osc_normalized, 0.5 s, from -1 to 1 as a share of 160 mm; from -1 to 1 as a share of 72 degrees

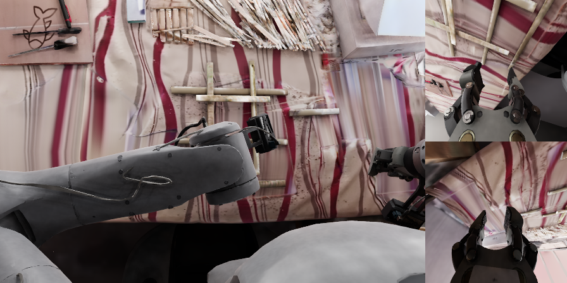R 231 -273 116, 0 0 -100, 37 93 0, 40. L 257 97 106, 18 -6 -98, -93 -33 -15, 51. Camera 152 204 852, 18 -15 -97, -2 -99 15

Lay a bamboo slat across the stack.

[0.003, -0.032, 0.001, -0.003, -0.001, 0.013, 0.33, -0.315, -0.403, -0.384, 0.052, 0.135, -0.200, 0.33]
